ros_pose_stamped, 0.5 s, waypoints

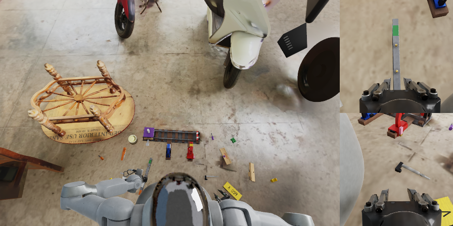R 136 -323 82, 58 36 -73, 53 -85 0, 41. L 248 235 68, 25 -7 -97, -26 -97 1, 28. Camera 46 17 1541, 47 1 -88, 0 -100 -1
right_pose: {position: {x: 0.1362, y: -0.3233, z: 0.0824}, orientation: {x: -0.894, y: -0.258, z: -0.353, w: 0.101}}
right_gripper: {position: 0.0412}
left_pose: {position: {x: 0.2484, y: 0.2352, z: 0.0685}, orientation: {x: 0.983, y: -0.129, z: 0.130, w: 0.020}}
left_gripper: {position: 0.0278}

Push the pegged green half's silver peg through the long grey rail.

right_pose: {position: {x: 0.0552, y: -0.3630, z: 0.0518}, orientation: {x: -0.891, y: -0.250, z: -0.365, w: 0.105}}
right_gripper: {position: 0.0402}
left_pose: {position: {x: 0.2485, y: 0.2352, z: 0.0685}, orientation: {x: 0.983, y: -0.128, z: 0.130, w: 0.020}}
